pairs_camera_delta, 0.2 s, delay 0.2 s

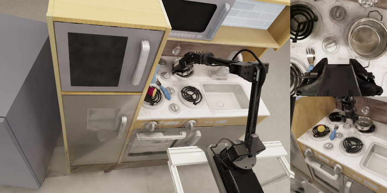R 154 -116 1018, -34 24 91, 90 -19 39, 41. Camera 767, 22 -59 -78

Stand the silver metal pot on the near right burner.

position x=+6 y=-26 z=+21 rotation rx=+0.1 ry=+0.4 rz=+0.7 grip=+1
